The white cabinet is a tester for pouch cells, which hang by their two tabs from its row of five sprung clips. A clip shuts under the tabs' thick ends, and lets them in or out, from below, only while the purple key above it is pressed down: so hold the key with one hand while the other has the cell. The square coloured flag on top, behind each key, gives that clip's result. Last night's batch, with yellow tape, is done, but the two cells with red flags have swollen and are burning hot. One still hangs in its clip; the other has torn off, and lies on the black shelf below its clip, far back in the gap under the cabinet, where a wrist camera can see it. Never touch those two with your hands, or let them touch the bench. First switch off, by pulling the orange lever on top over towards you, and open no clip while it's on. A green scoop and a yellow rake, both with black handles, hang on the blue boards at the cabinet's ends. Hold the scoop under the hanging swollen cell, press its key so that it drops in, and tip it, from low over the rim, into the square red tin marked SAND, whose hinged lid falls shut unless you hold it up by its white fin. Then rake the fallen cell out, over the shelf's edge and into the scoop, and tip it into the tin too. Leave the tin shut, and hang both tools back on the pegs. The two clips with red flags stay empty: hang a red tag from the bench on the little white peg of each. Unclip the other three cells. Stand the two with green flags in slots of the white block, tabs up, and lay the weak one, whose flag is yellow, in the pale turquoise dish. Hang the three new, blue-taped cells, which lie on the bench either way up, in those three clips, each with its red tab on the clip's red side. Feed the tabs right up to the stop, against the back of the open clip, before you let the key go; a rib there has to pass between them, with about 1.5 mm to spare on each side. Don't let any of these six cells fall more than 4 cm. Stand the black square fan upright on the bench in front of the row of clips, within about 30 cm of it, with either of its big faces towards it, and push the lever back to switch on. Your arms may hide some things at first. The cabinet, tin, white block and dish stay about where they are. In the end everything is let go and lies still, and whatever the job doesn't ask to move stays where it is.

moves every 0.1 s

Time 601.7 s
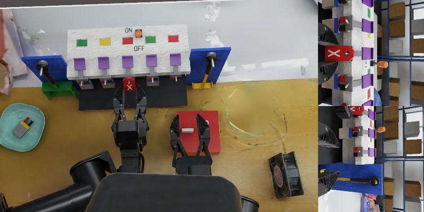C574 R519724303494521597600501506045e600682219 L481729324493528596600501507033e412686227

L500501500500500500511
L500501500500500500505
hold
hold
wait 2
L500499495
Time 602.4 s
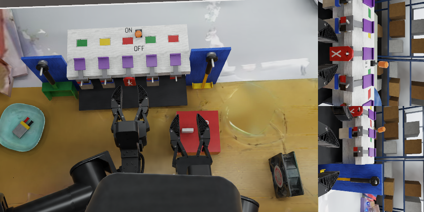C574 R519724303494521597600501506045e600682219 L481729323493527596600501507041e412686227

L501497490
L502496487
L502496487
L501492488e497499489
L501487490e496498489
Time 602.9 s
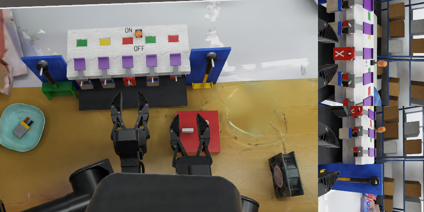C574 R519724303494521597600501506045e600682219 L481726318494527596600501506041e410685224

L501482492
L500479494
L500487497
L500495499
hold
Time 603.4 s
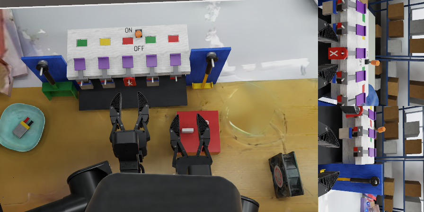C574 R519724303494521597600501506045e600682219 L481720316494527596600501507041e408684223

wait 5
R500501500e501499501
R501504500498500501500e502499502
R504509500494501502500e503498504
R505513500492502503500e504497506
R505515499490502504500e504497508
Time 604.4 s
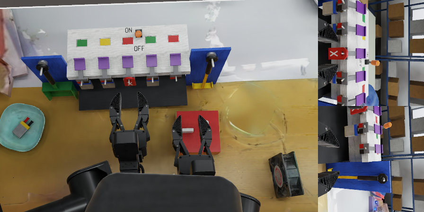C574 R520728303495530595600505504045e601681221 L481720316493528596600501507041e408684223

R506519498487503504500e505497509
R508522496485503505500e506496510
R508524493484504505500e506495511
R509526489483504505500e507495511
R508527486481504505500e507495512
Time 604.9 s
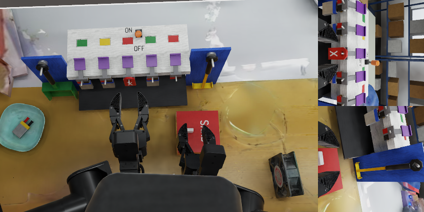C574 R525742298497557582599515494045e605679225 L481720316493528596600501507041e408684223

R509528482480505504500e507494513
R509526479479505504500e507494513
R509526475478505503500e508493512
R510523472479505502500e508492512
R509520469479505502500e507492512
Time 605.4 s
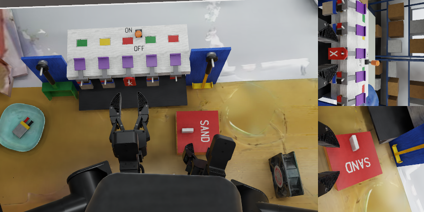C574 R529756284499584554596516477045e609676231 L481720316493528596600501507041e408684223

R510518466479505502500e508491511
R510514465479505501500e507491511
R510512464480505500500e507492510
R509508466482504500500e506492509
R509505467483504500500e506492507
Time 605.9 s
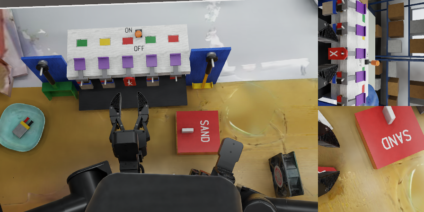C574 R534763265499598520593508464045e612672235 L481720316493528596600501507041e408684223

R508502471485503500500e505493506
R506501475487503499500e504494506
R506500479490502499500e503496505
R504499485493502500500e503496503
R503499491496501500500e502498502
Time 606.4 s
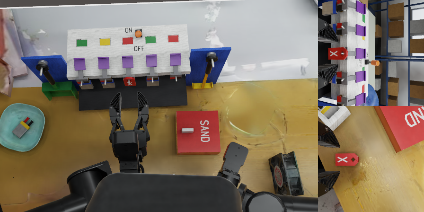C574 R536763254500600501591501459045e614669237 L481720316493528596600501507041e408684223

R500499497e500500501
hold
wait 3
R499506499
R499512499
R500515498
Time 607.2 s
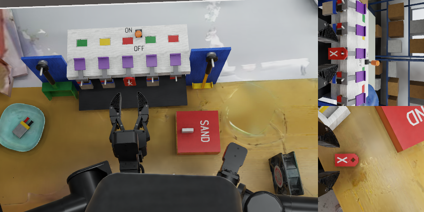C574 R536766254499600501591501459045e614670238 L481720316493528596600501507041e408684223

R501516497
R500516497
R501515497499499499500
R500513497
R500512499
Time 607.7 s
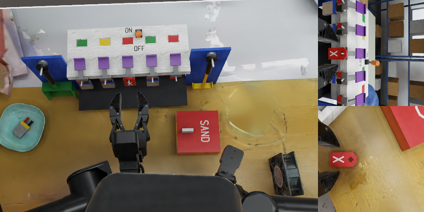C574 R536772253500600500592500460045e611672237 L481720316493528596600501507041e408684223

R501511499
R501511499
R501507498
R500503498
R500501498
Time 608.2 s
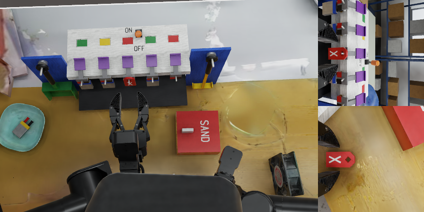C574 R536775254500600500592500460045e610673238 L481720316493528596600501507041e408684223

hold
R501501499500499500460
R501501499500499500460
R501501499500500500464
R502501500500500500472
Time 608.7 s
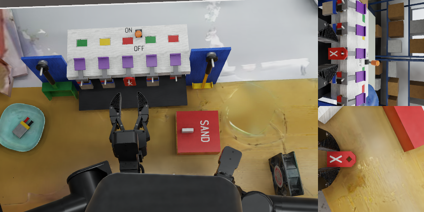C574 R535775253499600500592501460029e610673238 L481720316493528596600501507041e408684223

R502501500500500500472
R502501500500500500472
R502501500
R502501500
R502495500
R502489500
